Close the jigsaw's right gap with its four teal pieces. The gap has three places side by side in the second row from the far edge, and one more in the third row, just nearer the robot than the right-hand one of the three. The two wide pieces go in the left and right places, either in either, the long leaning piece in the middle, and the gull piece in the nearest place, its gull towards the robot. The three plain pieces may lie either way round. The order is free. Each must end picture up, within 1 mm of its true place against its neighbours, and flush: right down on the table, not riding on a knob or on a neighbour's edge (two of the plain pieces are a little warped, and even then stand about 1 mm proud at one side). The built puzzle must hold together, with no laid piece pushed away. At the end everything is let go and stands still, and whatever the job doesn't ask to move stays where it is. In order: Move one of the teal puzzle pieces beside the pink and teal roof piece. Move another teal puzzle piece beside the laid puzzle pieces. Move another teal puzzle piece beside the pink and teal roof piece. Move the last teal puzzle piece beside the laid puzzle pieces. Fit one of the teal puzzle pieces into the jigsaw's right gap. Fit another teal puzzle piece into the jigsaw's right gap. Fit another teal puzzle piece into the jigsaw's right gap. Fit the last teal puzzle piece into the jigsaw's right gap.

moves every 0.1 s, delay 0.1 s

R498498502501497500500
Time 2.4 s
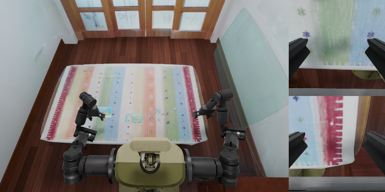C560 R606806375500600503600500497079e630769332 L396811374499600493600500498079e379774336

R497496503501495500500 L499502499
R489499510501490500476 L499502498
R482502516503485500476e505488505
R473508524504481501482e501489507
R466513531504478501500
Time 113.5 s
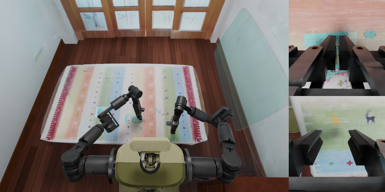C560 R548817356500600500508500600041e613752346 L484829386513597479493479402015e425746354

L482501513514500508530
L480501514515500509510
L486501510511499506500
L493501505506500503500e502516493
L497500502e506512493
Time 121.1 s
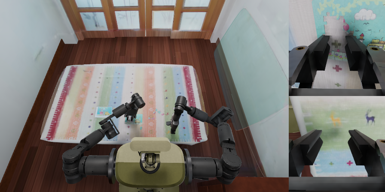C560 R548817356500600500508500600041e613752346 L460834385479597491598521494024e426760348

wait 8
L500500500500500500489
L500500500500500500489
L500500500500500500492
hold
L500498500500500500489
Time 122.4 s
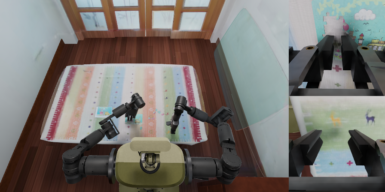C560 R548817356500600500508500600041e613752346 L460834385479597491598521494011e426760348

L500496500500500500489
L500494500500500500495
L500492500
L502494501500498498500e493496504
L504497501500497496500e490497504
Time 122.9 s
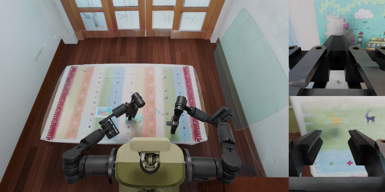C560 R548817356500600500508500600041e613752346 L460831385480597490598519495000e425759348

L506498501500494493500
L509498501500490491500
L523497504501487489500
L537496505501485486500
L541496505501485485500e493502500
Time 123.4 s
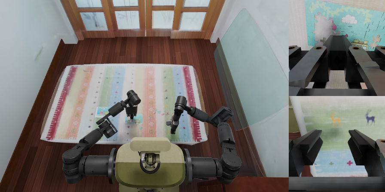C560 R548817356500600500508500600041e613752346 L470829387501599489599501515000e420762348

L541498505502485486500e490505499
L529500504503486486500
L518501502504486486500
L510505500505485486500
L506506499505485486500e469535476
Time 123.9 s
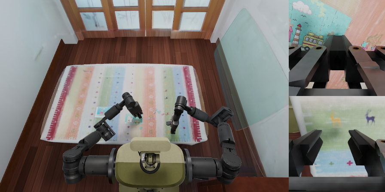C560 R548817356500600500508500600041e613752346 L485829388531595500587472541000e414771343

L502507498504488490500e474525480
L501506498504492494500
L501504499502496497500
L501503499
hold
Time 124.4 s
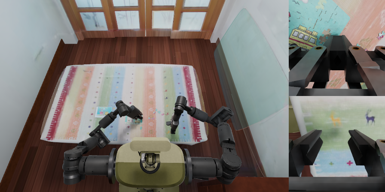C560 R548817356500600500508500600041e613752346 L486831387541591509577461551000e405781335

hold
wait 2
L501503500
L502506499
L501505499
L501503500
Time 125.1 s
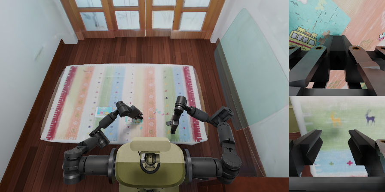C560 R548817356500600500508500600041e613752346 L487832388541591509576461551000e405781335

hold
hold
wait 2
L500500500500500500522
L500500500500500500522
L500500500500500500519
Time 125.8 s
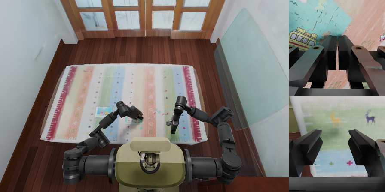C560 R548817356500600500508500600041e613752346 L487833388541591509576460551010e405782335

hold
hold
hold
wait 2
L500500500500500500506
L500500500500500500506
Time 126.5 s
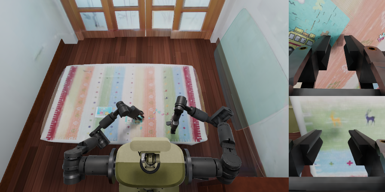C560 R548817356500600500508500600041e613752346 L487832388541591510576460551021e405782335

L500500500500500500505
hold
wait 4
L500500500500500500495
L500500500500500500495
L500500500500500500495
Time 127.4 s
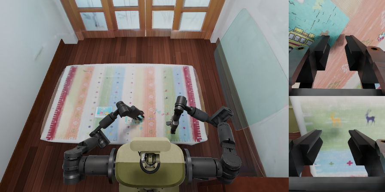C560 R548817356500600500508500600041e613752346 L487832388541591509576460551020e405782335

hold
L500500500500500500509
L500500500500500500509
L500500500500500500507
hold
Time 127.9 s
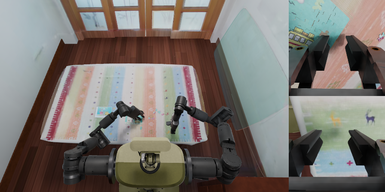C560 R548817356500600500508500600041e613752346 L487832388541591510576460551026e405782335

hold
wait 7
L500500500500500500474
L500500500500500500474
L500500501500500500485
hold
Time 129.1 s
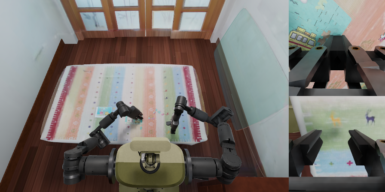C560 R548817356500600500508500600041e613752346 L487833388540591509576461552000e405782335

L500498500
L500496500
L500494500
L500492500
L500495500500506501500
L500498501500511502500e496485514
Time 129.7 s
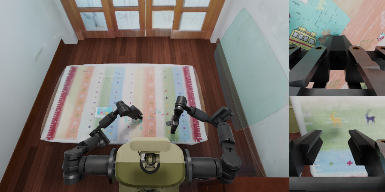C560 R548817356500600500508500600041e613752346 L487830387540591508579461548000e406778338

L499497501500519504500e499475522
L498496501500527505500
L494495501500534506540
L491495500501541508540
L490495501503542508540
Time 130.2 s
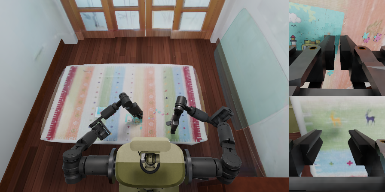C560 R548817356500600500508500600041e613752346 L484830387528595489596471494027e410764348

L490495501505541507540
L490497500506541506527
L490498500506542506516
L489499499507542505500
L489499499508542503500e502507497
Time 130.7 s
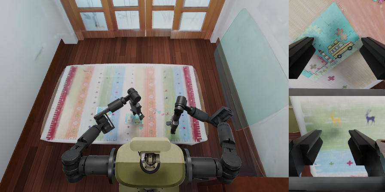C560 R548817356500600500508500600041e613752346 L479829387507599486567485427067e419751354

L491500500508542501500e497516494
L495502499508541500500
L497502499507532500500
L497502500505523499500
L498502501502511499500e501516492
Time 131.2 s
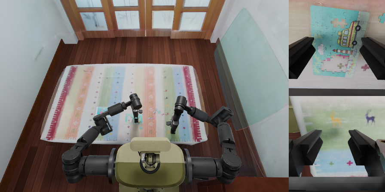C560 R548817356500600500508500600041e613752346 L476829386500600499501499400067e417755352

Le509517490
L501501499
hold
hold
hold
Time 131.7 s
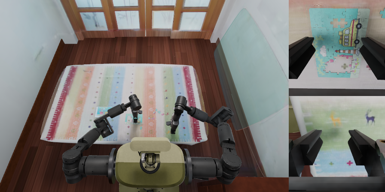C560 R548817356500600500508500600041e613752346 L476829387501600500495500400067e417760350

L501496499
L501493497500501499500
L504491489500502498470
L508490481500503497470e501514492
L514494468500504496479e503523486
L519499457500504496500
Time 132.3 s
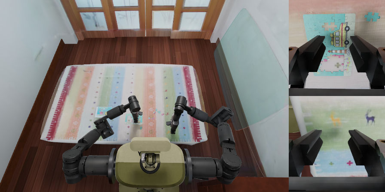C560 R548817356500600500508500600041e613752346 L479825379505600501492501400032e417764348

L518506462499504496505
L516511471499504495500
L511513484499503496500
L507513495500502498500e504514488
L504509499e507511490
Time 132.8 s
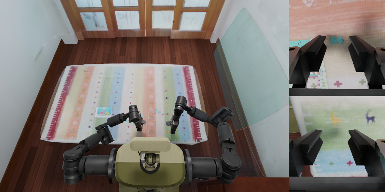C560 R548817356500600500508500600041e613752346 L486830365512599499485501401035e417773342

L503506499
L501503500
hold
hold
hold
L502504500500500500487
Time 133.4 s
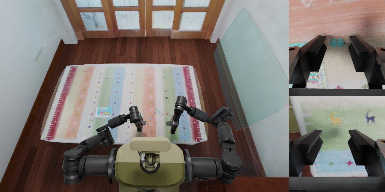C560 R548817356500600500508500600041e613752346 L486831365512599499485501401035e419775339

L504508500500500500487
L503506500500500500491
L502503500
Le504504496
Le503504496
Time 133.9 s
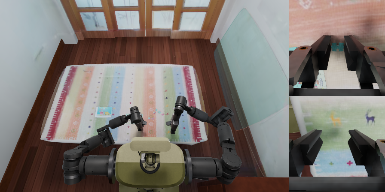C560 R548817356500600500508500600041e613752346 L488834365513599499485501401020e419776339

hold
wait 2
L498501500
L496501500
L498501500
hold
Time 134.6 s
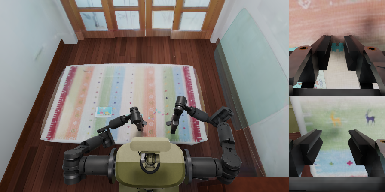C560 R548817356500600500508500600041e613752346 L488834365512599499485501401020e419777338

hold
hold
L500502500
L500503500
L500502500
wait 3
L500501500500500500491
L500501500500500500491
L499501499499500500493
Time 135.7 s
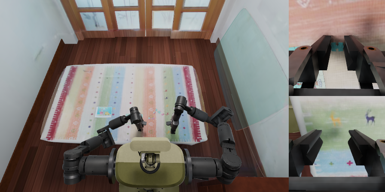C560 R548817356500600500508500600041e613752346 L488834365513599499485501401013e419777338

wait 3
L499500500
L499499500
hold
hold
L500497500
L500495500e504502497
L500492501e505501497
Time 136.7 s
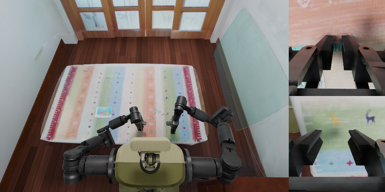C560 R548817356500600500508500600041e613752346 L487834365512599498485500401013e419777338

L501491500
L501493500
L500494500
L500496500
hold
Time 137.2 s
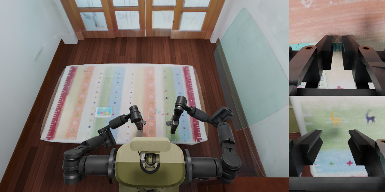C560 R548817356500600500508500600041e613752346 L487831365512599498485500401013e421776338

hold
hold
L499498502
L499496505
L498496510500499500500
L496497515500498500500
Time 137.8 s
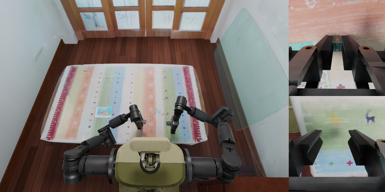C560 R548817356500600500508500600041e613752346 L486830367512599498485500401013e421775339

L495497520501497500500
L494498523
L494499524500498500500
L494499524500497500500
L495500522500497500500e493486511
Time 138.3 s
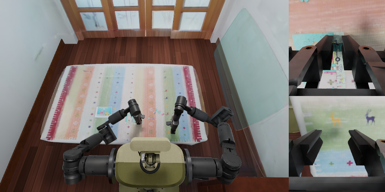C560 R548817356500600500508500600041e613752346 L483829379512599499490500401013e420770343

L496502519500497500500e493486511
L498503514
L501504510500499500500
L502505505
L503505501500499499500
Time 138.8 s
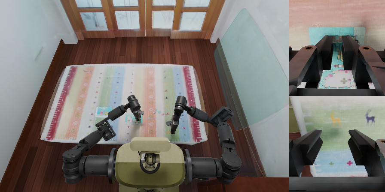C560 R548817356500600500508500600041e613752346 L482831386512599499493500400013e419766346

L503504500
L502502499
hold
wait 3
L501502500
L502504500
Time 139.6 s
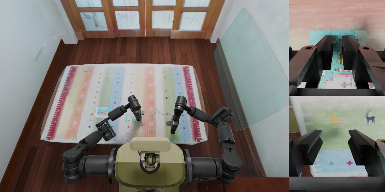C560 R548817356500600500508500600041e613752346 L484832386513599499494500400013e419766346

L502503500
hold
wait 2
L501501499
L501503499
L501502499
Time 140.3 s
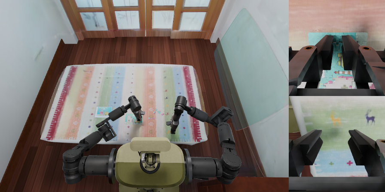C560 R548817356500600500508500600041e613752346 L485833386513599499494500400013e420766346

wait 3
L500499501
L501498502
L501499501
hold
hold
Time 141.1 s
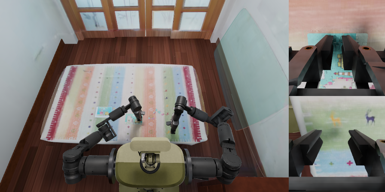C560 R548817356500600500508500600041e613752346 L485834386513599499494500400013e420766345

hold
hold
L499500501
hold
hold
hold
hold
L500500499
L501500499
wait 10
L499500501
hold
hold
hold
hold
hold
L500500500500500500520
L500500500500500500520
L500500500500500500515
hold
L499498500500500500514
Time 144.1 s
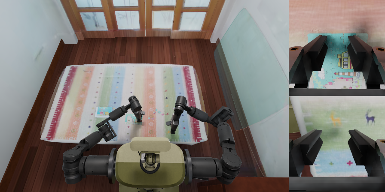C560 R548817356500600500508500600041e613752346 L485834386513599499494500400032e420766346

L499496500500500500514
L493493500500500500510
L487491500
L482494500
L480496500e481500503
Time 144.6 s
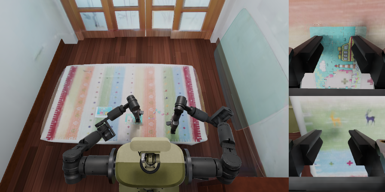C560 R548817356500600500508500600041e613752346 L480830386513599500494501400045e417766346

L486498500e486498503
L493499500
L497500500
hold
hold
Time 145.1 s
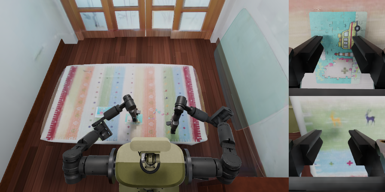C560 R548817356500600500508500600041e613752346 L476830386513599500494500400045e412766347

hold
L508501500500500500517
L516502500500500500517
L525502499500500500512
L532502499
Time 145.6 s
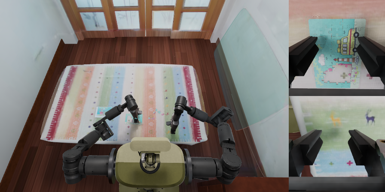C560 R548817356500600500508500600041e613752346 L482831386513599499494500400061e417765347

L530501499
L525501499
L513501499
L504500500
hold
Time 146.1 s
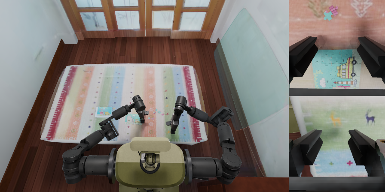C560 R548817356500600500508500600041e613752346 L492831385513599499494500400061e426762347

hold
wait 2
L499497500500500502500
L498494500500500503500
L494489500501500505500
L489485500501500507500
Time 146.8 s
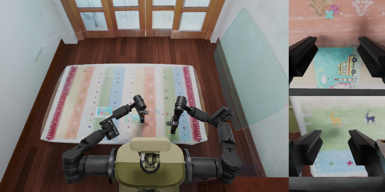C560 R548817356500600500508500600041e613752346 L491829385509600500494500400061e426760348

L480480499500500506500
L472476499500500505500
L479484500500500503500
L489492499
L495497499
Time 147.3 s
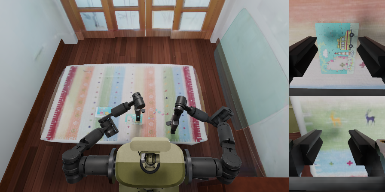C560 R548817356500600500508500600041e613752346 L481820385501600501494501400061e425756350

hold
hold
hold
hold
hold
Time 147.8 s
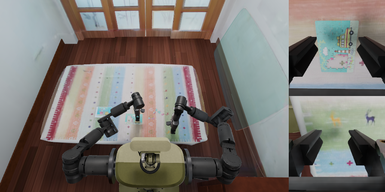C560 R548817356500600500508500600041e613752346 L481819385501600501494501400061e424756350

hold
hold
hold
hold
hold
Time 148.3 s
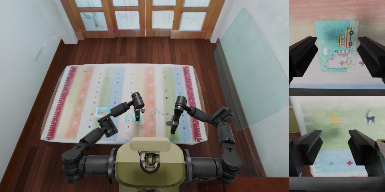C560 R548817356500600500508500600041e613752346 L481819385501600501494501400061e424756350

hold
hold
hold
hold
hold
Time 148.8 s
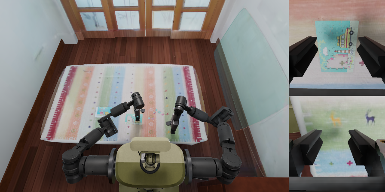C560 R548817356500600500508500600041e613752346 L481819385501600501494501400061e424756350

done
